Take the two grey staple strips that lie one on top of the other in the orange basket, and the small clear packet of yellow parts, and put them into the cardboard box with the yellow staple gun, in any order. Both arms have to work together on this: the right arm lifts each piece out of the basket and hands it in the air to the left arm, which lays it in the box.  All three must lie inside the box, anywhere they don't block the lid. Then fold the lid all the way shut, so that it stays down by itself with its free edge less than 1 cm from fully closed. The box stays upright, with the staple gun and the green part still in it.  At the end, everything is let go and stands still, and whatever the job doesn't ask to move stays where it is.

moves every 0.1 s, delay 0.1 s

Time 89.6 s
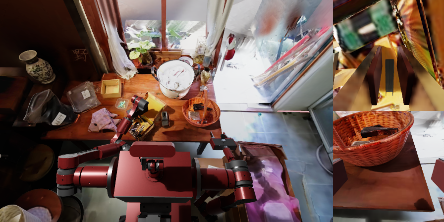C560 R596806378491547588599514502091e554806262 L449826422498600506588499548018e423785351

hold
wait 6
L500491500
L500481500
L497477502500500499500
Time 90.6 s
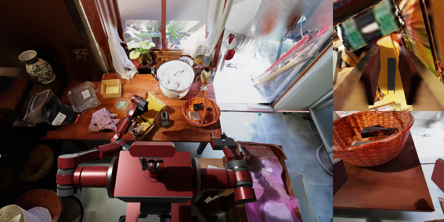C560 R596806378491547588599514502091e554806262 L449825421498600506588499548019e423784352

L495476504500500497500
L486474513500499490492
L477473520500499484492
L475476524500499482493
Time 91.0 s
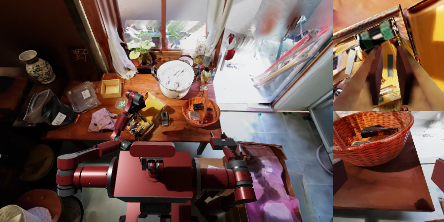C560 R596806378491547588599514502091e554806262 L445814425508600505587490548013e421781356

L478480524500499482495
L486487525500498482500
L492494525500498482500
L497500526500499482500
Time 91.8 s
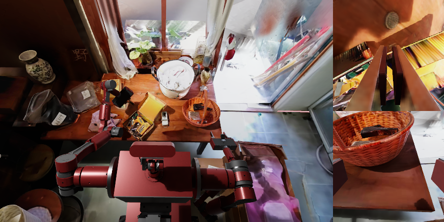C560 R596806378491547588599514502091e554806262 L439810446558582504568449552005e405772367

L507509516500499484495
L512513509500499486500
L514515504500499488500
L517518500500499488500
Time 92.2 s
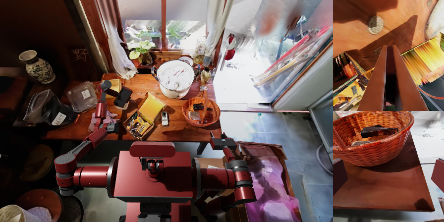C560 R596806378491547588599514502091e554806262 L443814451574567505555435553000e399769370

L518519499500499488500
L511511499500499494500
L502502500
hold
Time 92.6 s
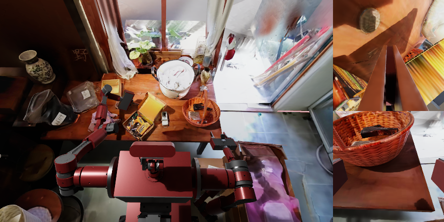C560 R596806378491547588599514502091e554806262 L448821451582557506546429554000e399770369

hold
hold
L509506501
L519513502
L522515502
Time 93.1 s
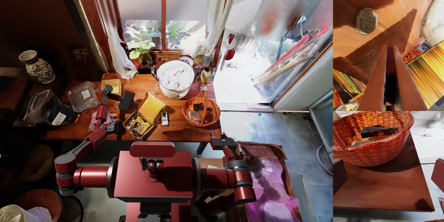C560 R596806378491547588599514502091e554806262 L450822451582557506545429554000e399769369

L522515502
L521513502500500499500
L520510502
L512498503499500497500e496479512
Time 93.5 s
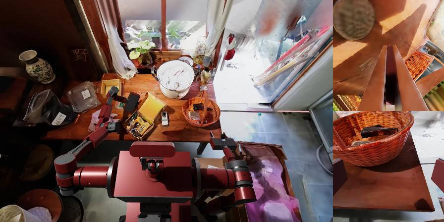C560 R596806378491547588599514502091e554806262 L460829451582557506545429554000e401765372

L506488503498500495500e492478513
L503480504498500493500
L501479502499501492500
L499473502499501489500
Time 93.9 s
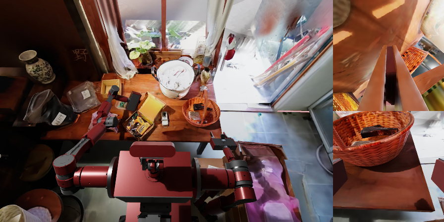C560 R596806378491547588599514502091e554806262 L463823452587549504538427556000e398757376

L499471500498501487500
L497472496498502489500
L496473494499503491500
L494474491502505494500
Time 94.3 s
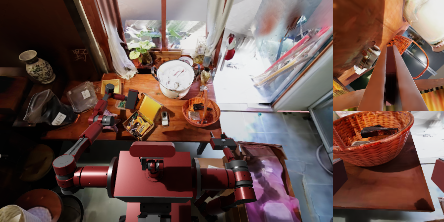C560 R596806378491547588599514502091e554806262 L462812451593536501529423557000e393756377

L492474489504507496500
L489476486507507498500e504540481
L488480484510506500500e504547477
L488489477510507501500
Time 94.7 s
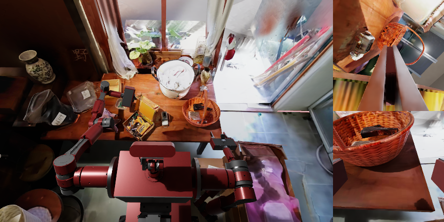C560 R596806378491547588599514502091e554806262 L458800445595530494530416546000e393763373

L487487479510507502500
L485489479511507503500
L484493478512507504500
L484496476512507506500
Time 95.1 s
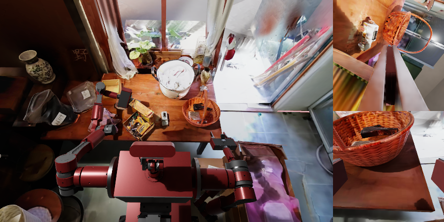C560 R596806378491547588599514502091e554806262 L452794438594534490535411530000e393773368

L484499476511506507500
L484503476511505508500
L483506476510505510500
L484510477509504511500
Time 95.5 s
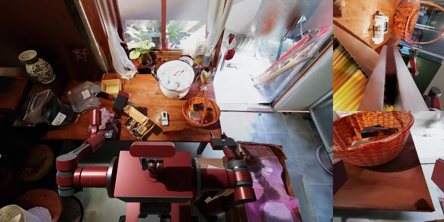C560 R596806378491547588599514502091e554806262 L445794428588546489547412511000e392781362

L486513478508503510500
L488515479506502509500
L489516481505502509500
L490516483504502509500
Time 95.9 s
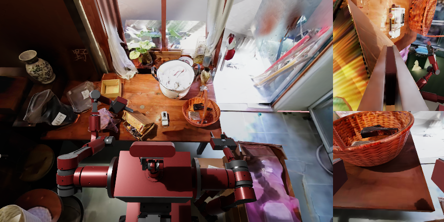C560 R596806378491547588599514502091e554806262 L439799419581559492559419499000e390788355

L491516485504501509500
L495510491502500505500
L499503497
hold
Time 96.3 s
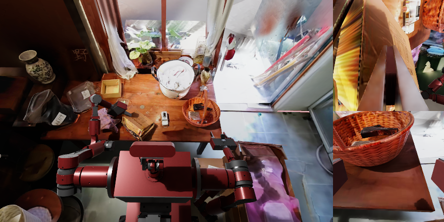C560 R596806378491547588599514502091e554806262 L437804414575566493566425495000e389792351

hold
hold
L499506497500500502500
L497511494500499504500
L496512493500499505500
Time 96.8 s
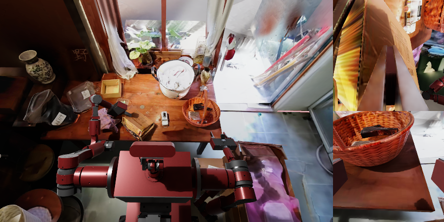C560 R596806378491547588599514502091e554806262 L436805414573568494567426495000e389792350

L497511493500499505500
L498510494500500504500
L498510495500500503500
L498510496500500503500
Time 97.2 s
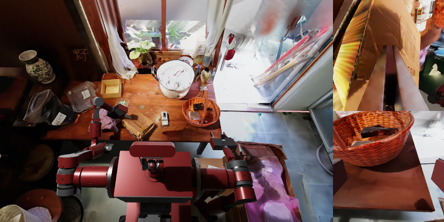C560 R596806378491547588599514502091e554806262 L435810411569572495572431496000e389795348

L499509496500500503500
L499508496
L499507497501500502500
L499507498
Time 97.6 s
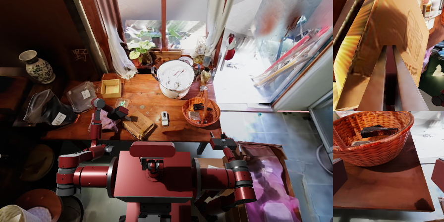C560 R596806378491547588599514502091e554806262 L434814409566575495575434496000e388796345

L499506498
L499505498500500501500
L499505498
L500505499
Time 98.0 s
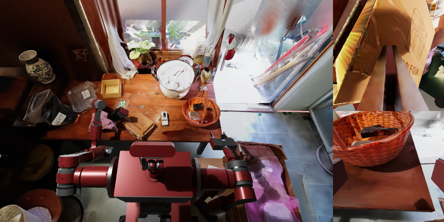C560 R596806378491547588599514502091e554806262 L434816409565576495576435495000e388797344

L500504499
L500503499
L499503499
L499503499
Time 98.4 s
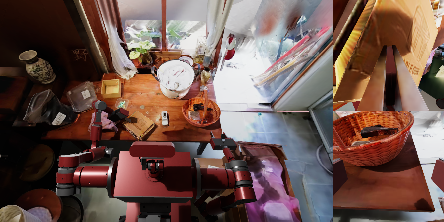C560 R596806378491547588599514502091e554806262 L434817408565576495576435495000e388798343

L500503499
L500503500
L500503500
L500503499
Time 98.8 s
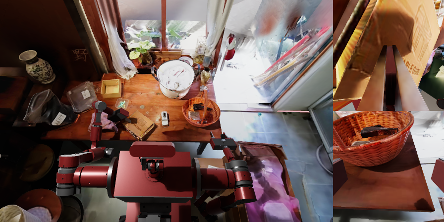C560 R596806378491547588599514502091e554806262 L434818408565576495576435495000e388798343

L499503499
L499502500
L500502500
L500502500
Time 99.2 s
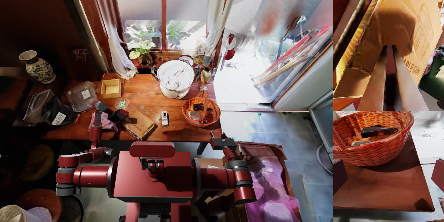C560 R596806378491547588599514502091e554806262 L434819408565576495576435495000e388799342

L500503499
L500503500
L500502500
hold
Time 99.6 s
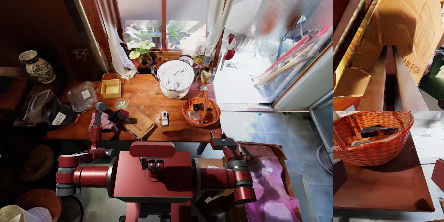C560 R596806378491547588599514502091e554806262 L434820408565576495576435495000e388799342

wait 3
L498490500
L496481500
L493476501501499501514
L490474500501499501508
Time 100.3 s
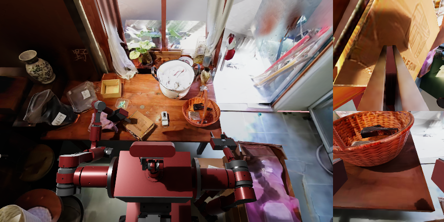C560 R596806378491547588599514502091e554806262 L433816408564576495576435495004e387798343

L481470500504499502526
L473467500507498503526
L469466499507497503536
L468465499507497504528
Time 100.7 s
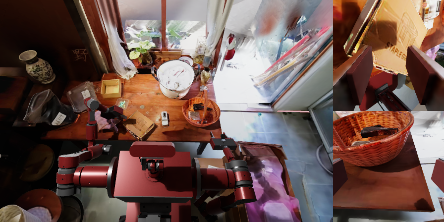C560 R596806378491547588599514502091e554806262 L424803408562578502578438493045e384795347

L468465499508497504536
L469465499508497503529
L482480500504498502508
L495495501
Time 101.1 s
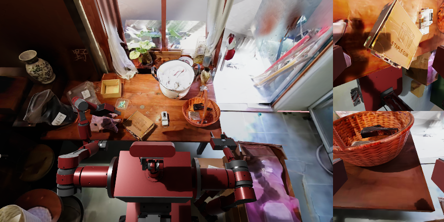C560 R596806378491547588599514502091e554806262 L411789408558580513581443490092e378791350

hold
hold
hold
hold
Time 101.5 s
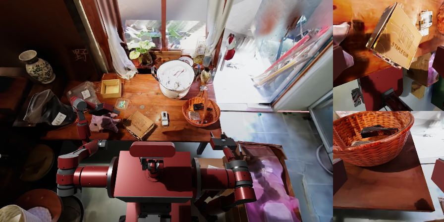C560 R596806378491547588599514502091e554806262 L410788408558580514581443490092e377791351

hold
hold
hold
hold
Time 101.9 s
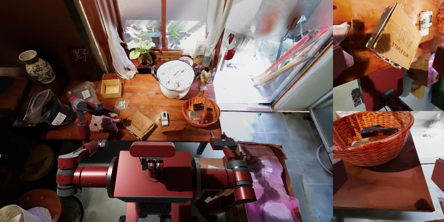C560 R596806378491547588599514502091e554806262 L410788408558580514581443490092e377791351

hold
hold
hold
hold
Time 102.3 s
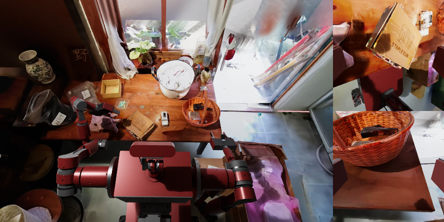C560 R596806378491547588599514502091e554806262 L410788408558580514581443490092e377791351

done
